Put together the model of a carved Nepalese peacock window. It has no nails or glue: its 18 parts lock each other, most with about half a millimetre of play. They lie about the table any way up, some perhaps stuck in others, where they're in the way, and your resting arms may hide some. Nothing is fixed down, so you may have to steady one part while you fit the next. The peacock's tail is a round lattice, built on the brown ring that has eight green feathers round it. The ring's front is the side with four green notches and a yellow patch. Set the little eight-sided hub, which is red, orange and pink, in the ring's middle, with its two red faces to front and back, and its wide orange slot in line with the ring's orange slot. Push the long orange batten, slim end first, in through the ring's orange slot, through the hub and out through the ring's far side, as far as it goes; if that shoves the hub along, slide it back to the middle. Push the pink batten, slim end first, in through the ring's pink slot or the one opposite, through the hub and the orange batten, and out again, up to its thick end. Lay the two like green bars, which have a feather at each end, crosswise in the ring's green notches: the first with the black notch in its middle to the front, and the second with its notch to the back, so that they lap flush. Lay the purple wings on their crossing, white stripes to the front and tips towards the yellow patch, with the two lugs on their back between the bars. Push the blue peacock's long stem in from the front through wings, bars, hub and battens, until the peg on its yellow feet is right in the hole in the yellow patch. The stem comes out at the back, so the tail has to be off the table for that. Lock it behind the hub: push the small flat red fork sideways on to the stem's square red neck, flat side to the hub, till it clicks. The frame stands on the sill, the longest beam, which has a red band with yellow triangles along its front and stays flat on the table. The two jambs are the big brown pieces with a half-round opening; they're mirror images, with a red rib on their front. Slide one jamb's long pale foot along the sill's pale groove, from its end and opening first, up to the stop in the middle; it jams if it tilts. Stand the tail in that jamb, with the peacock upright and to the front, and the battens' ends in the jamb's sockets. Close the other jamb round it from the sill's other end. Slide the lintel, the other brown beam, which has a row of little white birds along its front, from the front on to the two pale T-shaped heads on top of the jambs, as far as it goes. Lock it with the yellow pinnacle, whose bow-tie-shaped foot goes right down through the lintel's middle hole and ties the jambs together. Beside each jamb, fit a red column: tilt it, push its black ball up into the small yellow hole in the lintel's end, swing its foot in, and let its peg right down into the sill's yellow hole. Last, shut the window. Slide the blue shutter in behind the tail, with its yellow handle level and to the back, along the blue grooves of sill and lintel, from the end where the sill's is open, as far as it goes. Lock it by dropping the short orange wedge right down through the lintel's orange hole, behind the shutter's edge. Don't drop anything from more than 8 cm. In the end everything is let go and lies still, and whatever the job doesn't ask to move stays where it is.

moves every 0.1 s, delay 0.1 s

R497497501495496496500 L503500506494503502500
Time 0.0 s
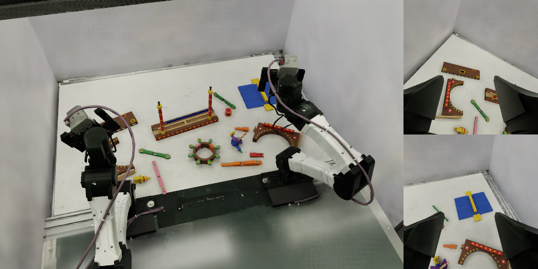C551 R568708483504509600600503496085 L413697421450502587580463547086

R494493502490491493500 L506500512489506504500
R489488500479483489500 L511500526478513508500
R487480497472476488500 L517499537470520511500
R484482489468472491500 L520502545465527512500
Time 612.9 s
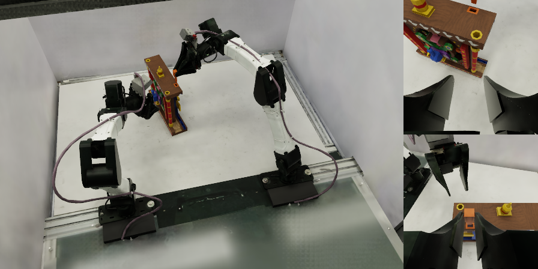C551 R473713495411517457457500590015 L453735475563534570575500433050

R500512500
R500508500
R500505500
R501504500
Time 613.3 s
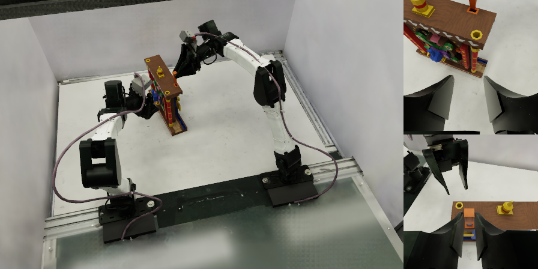C551 R473715495411517457457500590015 L453735475563534570575500433050

R501504500
R501504500
R501503500
hold
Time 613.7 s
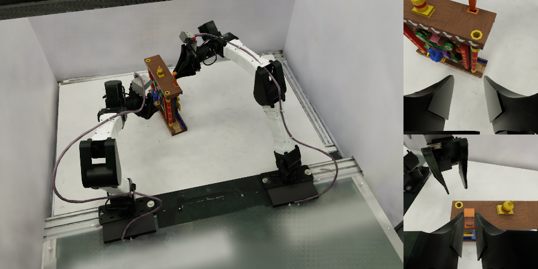C551 R473716495411518457457501590015 L453735475563534570575500433050

hold
R501497499
R501497499
R501496499
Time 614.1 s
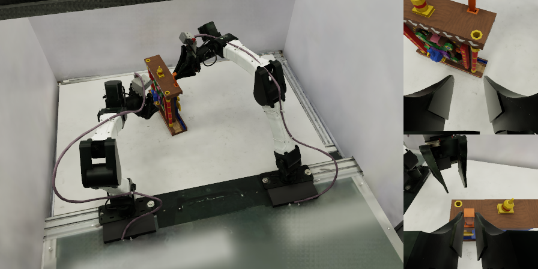C551 R473717495411518458457501590015 L453735475563534570575500433050

R501495499
R501495499
R501496499
R501497499
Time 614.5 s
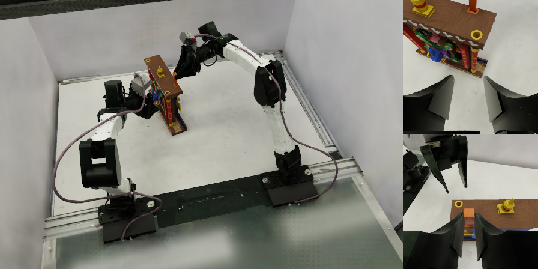C551 R473716495411518458457501590015 L453735475563534570575500433050

R500499500
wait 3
R500505500499499500490
R500509500
R500512501
R500515501
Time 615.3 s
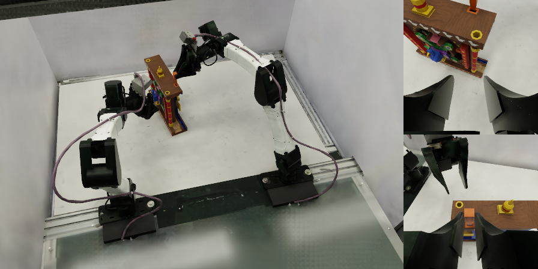C551 R473716495411518458457500590015 L453735475563534570575500433050

R500517501499499499490
R500517501
R500514500
R500517501
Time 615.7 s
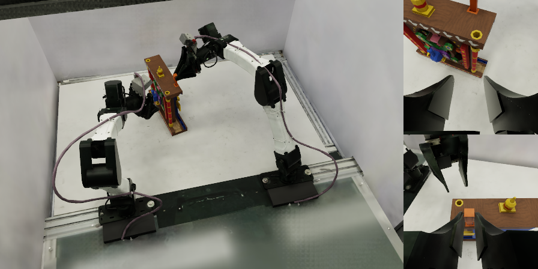C551 R473718495411518458457501590015 L453735475563534570575500433050

R500517500
R500517500
R500517500
R500515500
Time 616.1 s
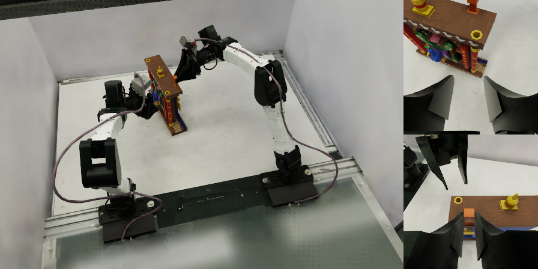C551 R473721495411518458457501590015 L453735475563534570575500433050

R500514500
R500512500
R500509500
R500508500
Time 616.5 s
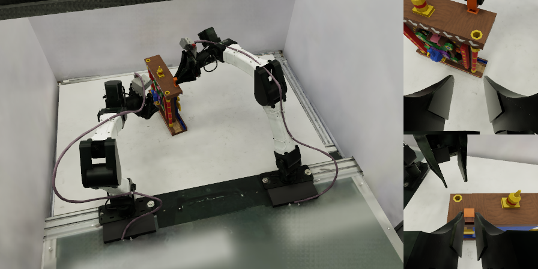C551 R473723495411518457457502590015 L453735475563534570575500433050

R501507500
R501507500
R500507500
R500505500
R500504499
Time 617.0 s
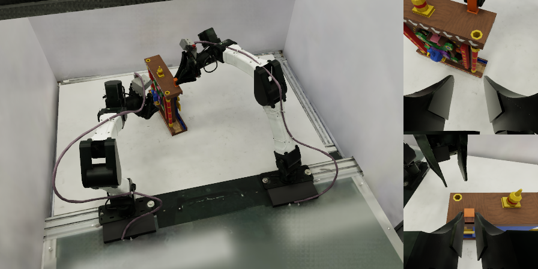C551 R473724495411519457457501590015 L453735475563534570575500433050

R500504500
R500503500
R500502500
R500502499
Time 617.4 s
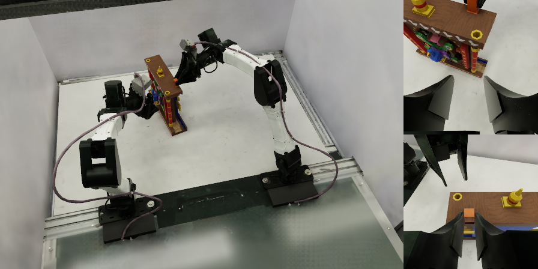C551 R473724495412519457457501590015 L453735475563534570575500433050

R500502499
R500502499
R500502500
R500502499
R500502499
R500502499
R500502500
hold
R500502500499500499518
R500501499499500499518
R500501499499500499517
hold
R500499502
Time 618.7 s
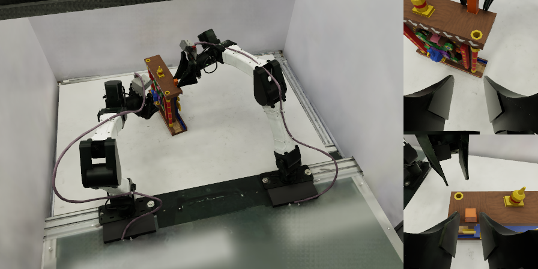C551 R473725494412518456456503590032 L453735475563534570575500433050

R500499502
R499499502
R499498502
R499497502
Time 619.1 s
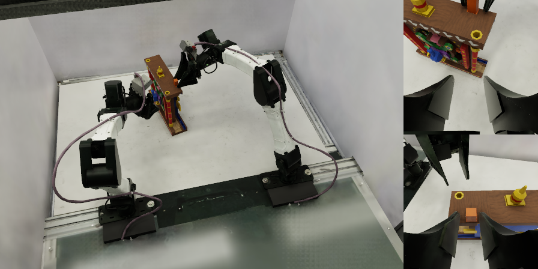C551 R473725494412518456456503590032 L453735475563534570575500433050

R499497502
R499497502
R499497502
R499497502
R499498502
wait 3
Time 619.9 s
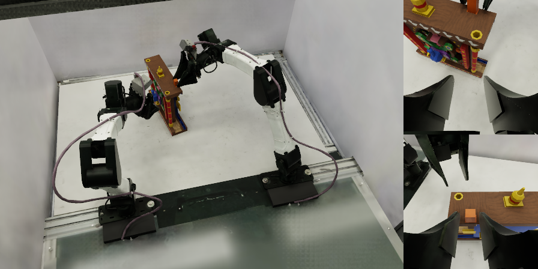C551 R473724494412518456456502590032 L453735475563534570575500433050

hold
R505496503 L492506506502500498500
R510490505 L483511513504500495500
R516484506 L462524517508502491500
R522481508499501500500 L446535516511503488500
R534491518499509499517 L445535505514506488500
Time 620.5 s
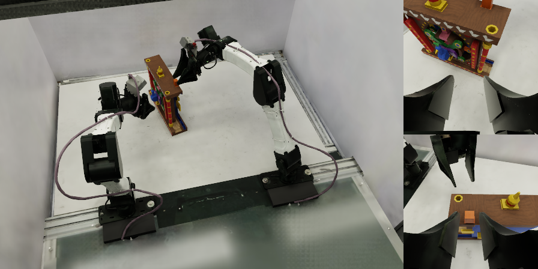C551 R475720496412519457456499590032 L443742480562529573577497436050

R542503525498516497517 L452526495518509490500
R543519525498522497513 L471509489519511493500
R539518525502526498500 L482501487517511496500
R533513520506527501500 L495495489512510499500
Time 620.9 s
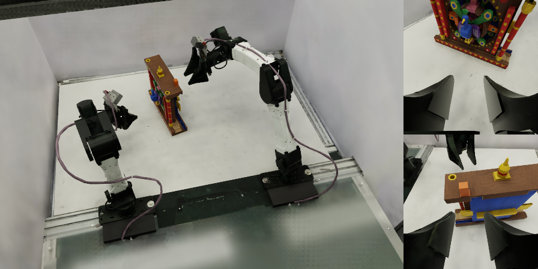C551 R487730502407523471472508596049 L427752479565514575576497435050

R529509519508529503500 L502495491508508500500
R527505517508528506500 L505498493504506499500
R527501515507527507500 L503501495501503499500
R523493514507522508500 L502504495
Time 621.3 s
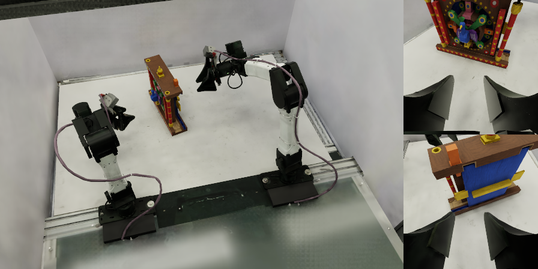C551 R495738503404525491493507600049 L427749478569509572572503431050

R519487511507518508500 L502506495498501498500
R513483509506512507500 L501506495498501498500
R509483506505508506500 L500505497
R506485504504505504500 L499503499
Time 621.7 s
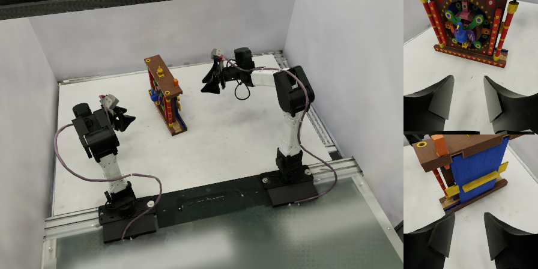C551 R499739506402521506507504600049 L428750477570508571571502430050

R506489502503504503500
R507491500502504502500
R507492500502504502500
R506492500501503502500
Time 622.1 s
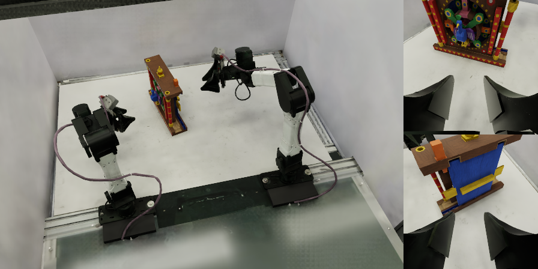C551 R500737506402519509509502600049 L428751477570508571571502430050

R504493501
R501497501
hold
R500503499
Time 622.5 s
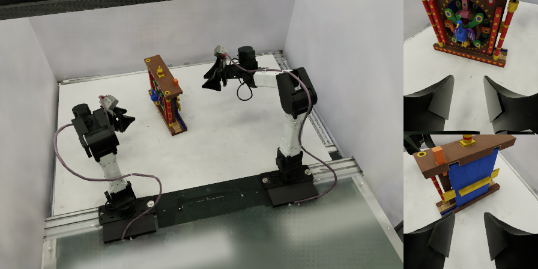C551 R501735507402517511511500599049 L428751477570508571571501430050

R500503499
R500502499
R500502499
R500502499
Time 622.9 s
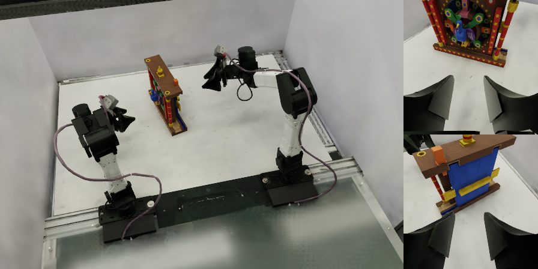C551 R501735507402517511511501599049 L428751477570508571571501430050

R500502499
R500502499
R500502499
R500502499
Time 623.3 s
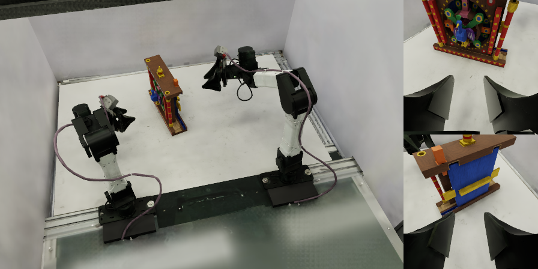C551 R501735507402517511511501599049 L428751477570508571571501430050

R500502499
hold
hold
hold
